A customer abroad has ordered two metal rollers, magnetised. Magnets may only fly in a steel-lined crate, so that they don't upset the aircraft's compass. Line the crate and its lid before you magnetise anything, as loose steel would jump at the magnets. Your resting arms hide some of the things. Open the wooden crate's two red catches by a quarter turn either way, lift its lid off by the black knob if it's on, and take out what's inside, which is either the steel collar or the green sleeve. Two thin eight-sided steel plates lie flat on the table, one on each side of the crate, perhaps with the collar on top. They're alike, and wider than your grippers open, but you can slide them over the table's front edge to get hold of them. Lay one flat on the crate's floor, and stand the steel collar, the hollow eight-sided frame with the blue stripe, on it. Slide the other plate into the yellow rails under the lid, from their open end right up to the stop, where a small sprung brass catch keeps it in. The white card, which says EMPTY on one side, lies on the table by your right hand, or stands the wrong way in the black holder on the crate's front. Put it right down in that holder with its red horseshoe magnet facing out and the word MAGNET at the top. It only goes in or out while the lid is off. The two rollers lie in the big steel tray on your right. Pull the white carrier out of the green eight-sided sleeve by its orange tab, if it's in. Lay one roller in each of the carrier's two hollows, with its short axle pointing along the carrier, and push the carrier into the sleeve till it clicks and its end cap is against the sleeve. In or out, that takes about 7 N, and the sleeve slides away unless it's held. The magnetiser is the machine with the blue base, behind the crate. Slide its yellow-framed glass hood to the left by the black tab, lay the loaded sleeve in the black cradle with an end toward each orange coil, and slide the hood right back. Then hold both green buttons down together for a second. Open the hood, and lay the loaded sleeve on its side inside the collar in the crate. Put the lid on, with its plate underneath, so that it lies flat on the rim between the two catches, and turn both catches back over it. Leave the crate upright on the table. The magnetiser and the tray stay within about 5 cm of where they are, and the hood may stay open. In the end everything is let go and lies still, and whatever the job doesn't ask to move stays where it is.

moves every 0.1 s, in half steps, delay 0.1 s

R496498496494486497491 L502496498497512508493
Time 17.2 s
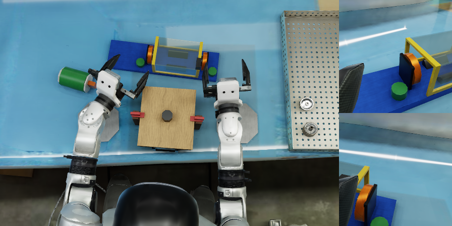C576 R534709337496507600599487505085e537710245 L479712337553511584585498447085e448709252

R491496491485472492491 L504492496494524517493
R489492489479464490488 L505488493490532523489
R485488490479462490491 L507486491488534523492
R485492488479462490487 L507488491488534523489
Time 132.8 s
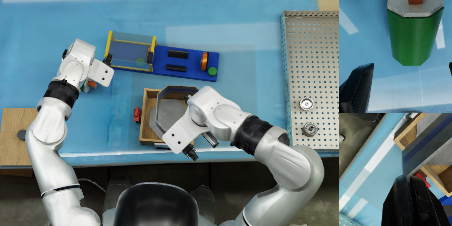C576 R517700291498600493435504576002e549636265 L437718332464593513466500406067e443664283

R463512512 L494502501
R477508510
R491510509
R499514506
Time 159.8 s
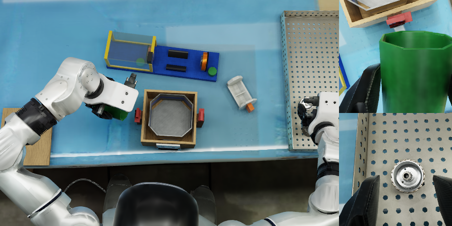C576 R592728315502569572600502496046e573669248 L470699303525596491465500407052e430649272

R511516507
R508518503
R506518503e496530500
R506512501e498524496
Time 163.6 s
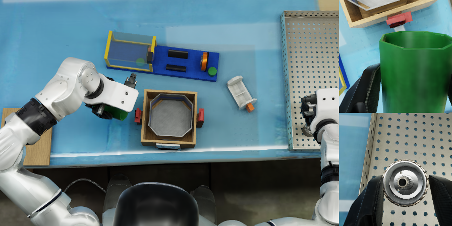C576 R590720314502569572598486511038e574664244 L470699303525596491465500407052e430649272

R473478511501466468490
R473478513500466466490
R475478513500466466490
R475480511500466466490
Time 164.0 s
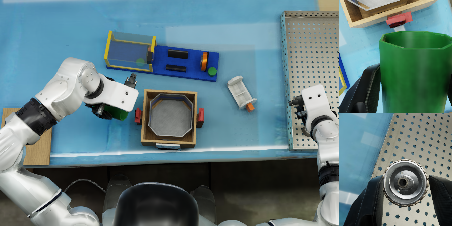C576 R587718315501570572591470528038e574662244 L470699303525596491465500407052e430649272

R475478511501466468490
R473478511501466468490
R471480511501466468490
R471482511501466468490
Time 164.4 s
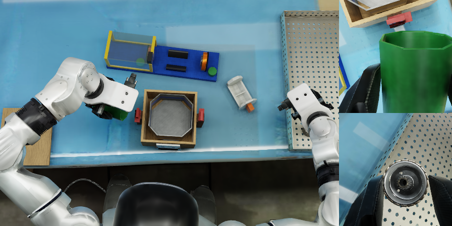C576 R583715317501571571574452548038e574660244 L470699303525596491465500407052e430649272

R473484511501466468490
R475484511503466468490
R475484511503466468490
R471484511503464468490
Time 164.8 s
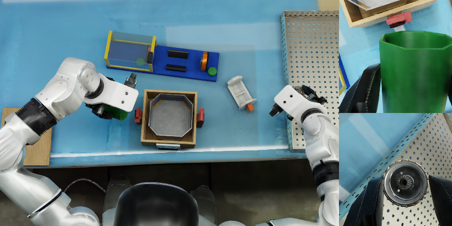C576 R580714318500571570555441559038e574659244 L470699303525596491465500407052e430649272

R471484513503464468490
R471486511503464468490
R471488513503464468490
R467490513501464468490e500508504
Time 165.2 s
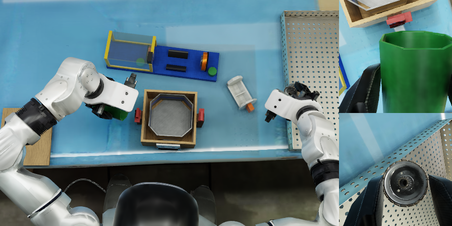C576 R577712319500571570530433568038e574659245 L470699303525596491465500407052e430649272

R467490513501464468490e500508504
R466482520505464469490
R466478522507464469490
R464486518505462469490
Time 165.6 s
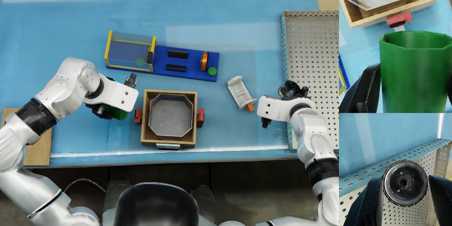C576 R573713320500573568502432573038e574660245 L470699303525596491465500407052e430649272

R465490516505462469490
R467494513503462470490
R465494514503462470490
R467494513503464470490
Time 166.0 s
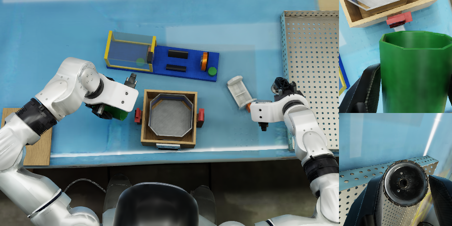C576 R569712321499573569474434570038e573660247 L470699303525596491465500407052e430649272

R469494513505464469490
R469496513505464469490
R465498514503462470490
R465498516505462469490
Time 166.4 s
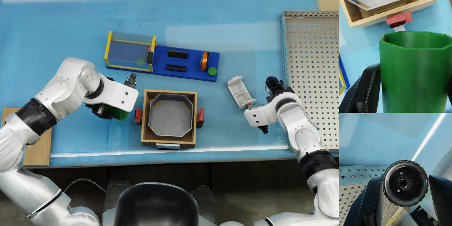C576 R565713322498573568448441562038e572660249 L470699303525596491465500406052e430649272

R467498515505464469490
R471498515505464469490
R469498515505464469490
R471500515505464469490
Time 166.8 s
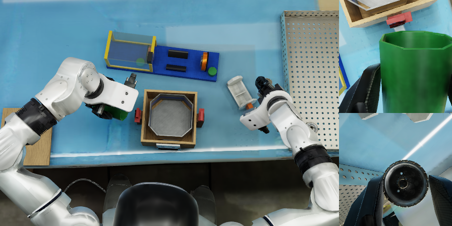C576 R561714324497574568426453548038e571660252 L470699303525596491465500406052e430649272

R471502515505464469490
R469502515505464469490
R469502515505464469490
R469502515507464469490
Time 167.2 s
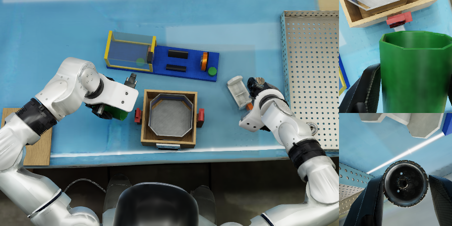C576 R557717325497574567410469531038e570660255 L470699303525596491465500406052e430649272

R471502515507464469490
R471500515505466471490
R473498515503470476490
R477498512504474481490
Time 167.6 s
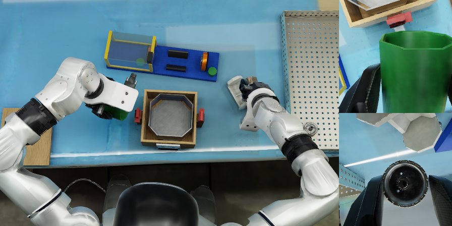C576 R553719327497574567402486511038e568661258 L470699303525596491465500406052e430649272

R479498512504476483490
R477496512506476481490
R475496515506476481490
R479494512505482487490
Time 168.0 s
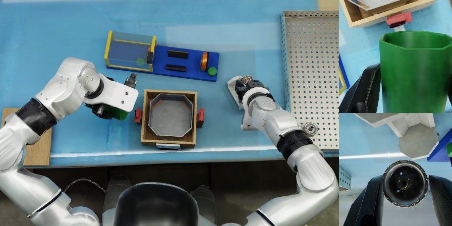C576 R551720328496574567400499496038e566661260 L470699303525596491465500406052e430649272

R483492510503490494490
R489490509504496498490
R489488509504496502490
R489488509504496502490
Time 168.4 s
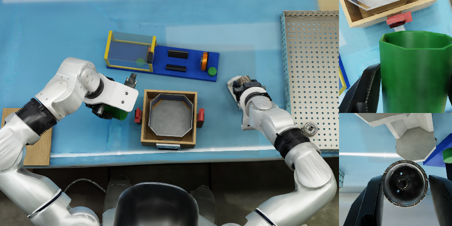C576 R550721328496575566400502493038e566661261 L470699303525596491465500406052e430649272

R489488509
R493490507
R492492505
R494494505
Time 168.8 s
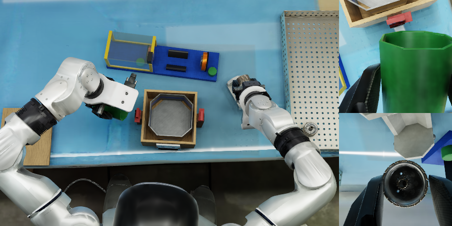C576 R549720328495574567400502492038e566661261 L470699303525596491465500406052e430649272

R494496503
R496498500
hold
hold
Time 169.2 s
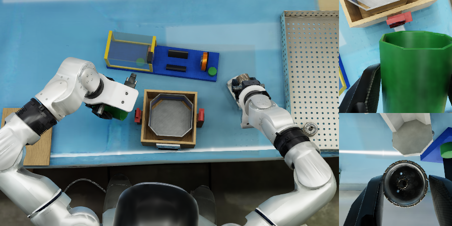C576 R549719329495574567400501491038e565660261 L470699303525596491465500406052e430649272

hold
hold
R500506500502494500490
R500514500504488502490
R502520498504486502490
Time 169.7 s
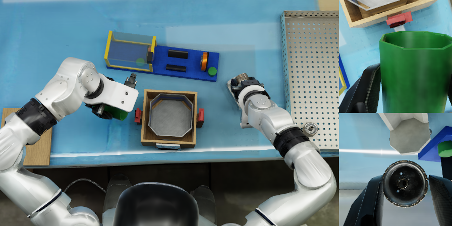C576 R548719329493573568401501489038e566661261 L470699303525596491465500406052e430649272

R508526495502486500490
R508532497502492498490
R508538497
R506538497
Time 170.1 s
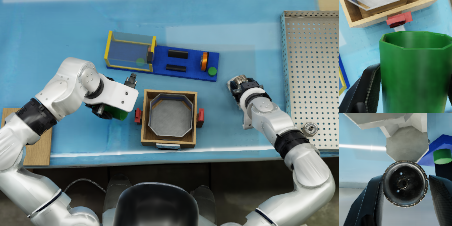C576 R548723329487571569402500481038e566663261 L470699303525596491465500406052e430649272

R508532497
R510528497
R508520495
R508520495
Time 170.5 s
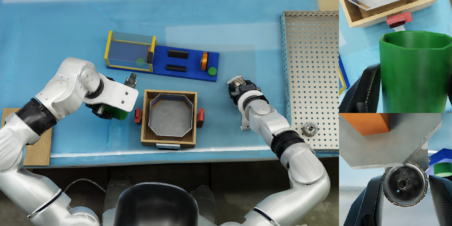C576 R547727329487570570402500481038e565666262 L470699303525596491465500406052e430649272

R508524495
R508522495
R508520495
R508522495
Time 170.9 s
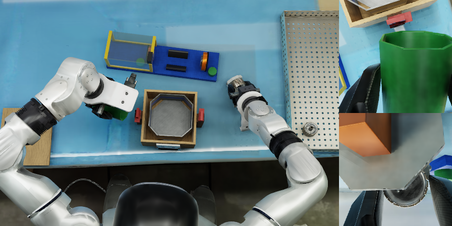C576 R547729329487570570402500481038e564667262 L470699303525596491465500406052e430649272

R507520493
R510514495
R510510495
R509512493
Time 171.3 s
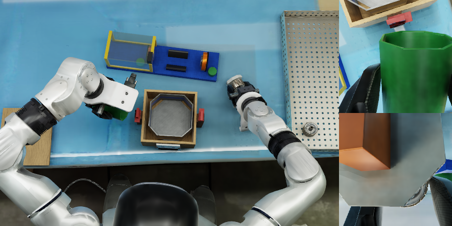C576 R548731330487570570402501481038e564668263 L470699303525596491465500406052e430649272

R507512493
R507510493
R506508495
R504506496
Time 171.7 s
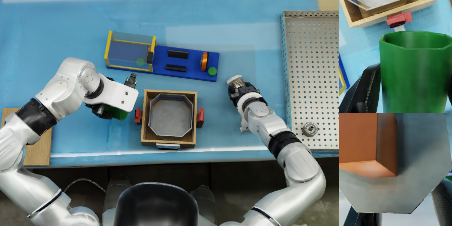C576 R548731329487571570402501481038e564669263 L470699303525596491465500406052e430649272

R502504498
hold
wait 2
R500502502
R498506502
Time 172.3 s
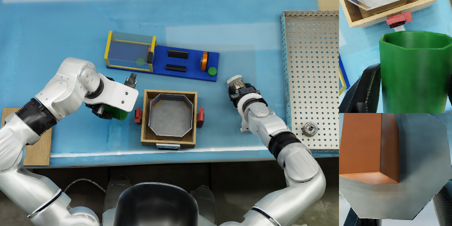C576 R548732329488571569402501481038e564669263 L470699303525596491465500406052e430649272

R498506502
hold
R500500502500498500514
R500498502500498500509
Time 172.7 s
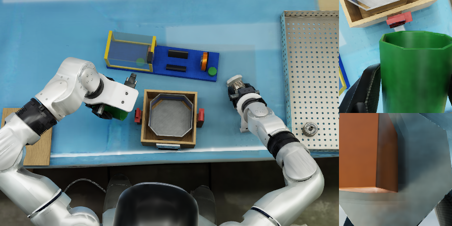C576 R548733329488571569402501481039e564669263 L470699303525596491465500406052e430649272

R500498502500500500506
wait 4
R498498500
R498470500
R498440500
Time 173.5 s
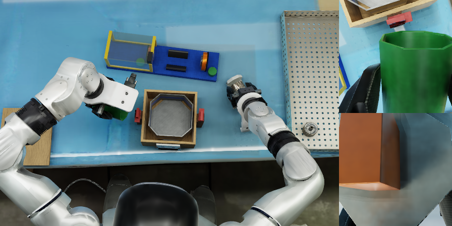C576 R548731329488571569402502481047e564667262 L470699303525596491465500406052e430649272

R505428491
R512432483
R531452467
R546472455496502502500
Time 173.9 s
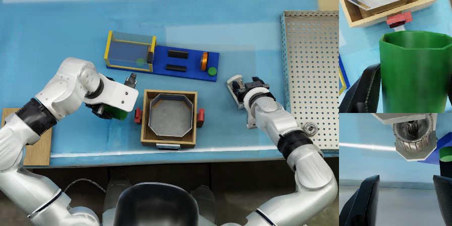C576 R551720328488571570402502481047e567661259 L470699303525596491465500406052e430649272

R555482450
R534490464
R536492464496500500500
R546492459
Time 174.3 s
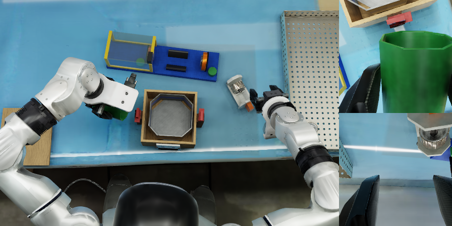C576 R560716321489572569401501483047e571657251 L470699303525596491465500406052e430649272

R563488451496504500500
R540494464
R540502464
R552506458
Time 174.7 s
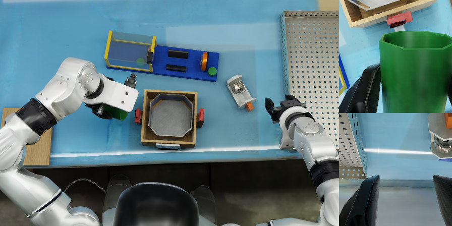C576 R569713314490573568401500485047e573655243 L470699303525596491465500406052e430649272

R569506451498502498500
R551506465
R549512465
R556520458
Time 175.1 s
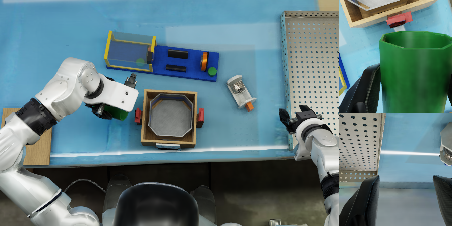C576 R577714308489573568401499485047e574654238 L470699303525596491465500406052e430649272

R567522451
R552516462500504498500
R547514467
R543514469
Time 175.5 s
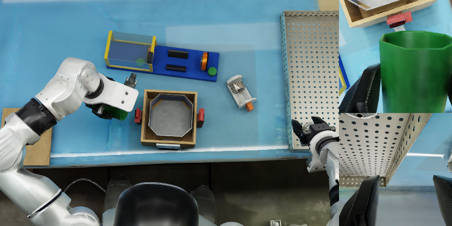C576 R586717301490573567401499485047e575655236 L470699303525596491465500406052e430649272

R543514469
R537512474
R530510477
R526510481
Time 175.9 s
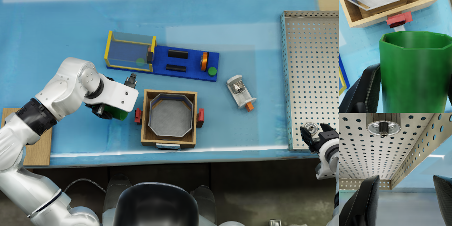C576 R591718297490573567401500485047e575656236 L470699303525596491465500406052e430649272

R522508482496504498500
R524510481
R522510480
R526510479
